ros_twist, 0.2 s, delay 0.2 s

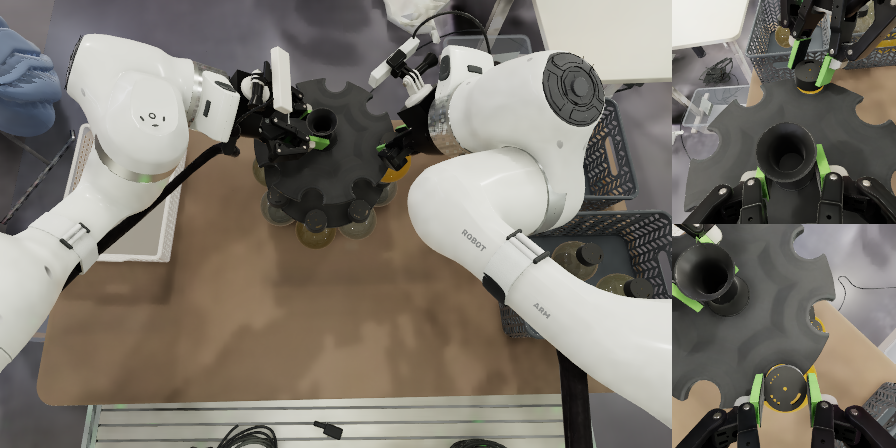R 641 -105 244, 34 34 -88, 72 -69 1, 41. L 662 18 250, 8 -81 -58, -100 -8 -2, 38. Camera 292 -5 862, 32 0 -95, -1 -100 0

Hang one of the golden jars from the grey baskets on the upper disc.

right_twist: {linear: {x: -0.001, y: -0.002, z: -0.002}, angular: {x: 0.02, y: 0.01, z: 0.01}}
right_gripper: {position: 0.031}
left_twist: {linear: {x: 0.000, y: 0.000, z: 0.000}, angular: {x: 0.00, y: 0.00, z: 0.00}}
left_gripper: {position: 0.023}
